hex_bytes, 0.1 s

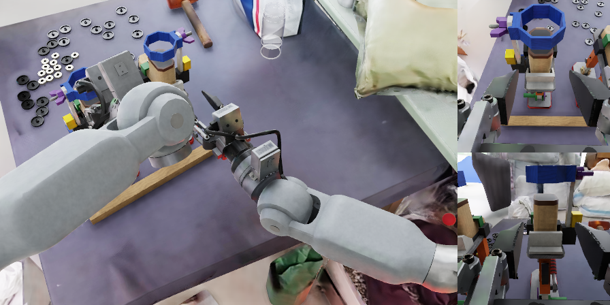R -70 749 617, -58 -1 82, 82 5 58, 51. L -224 673 546, -45 64 62, 82 2 57, 51. Camera 1030, 0 84 55, 100 0 0

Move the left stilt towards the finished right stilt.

done
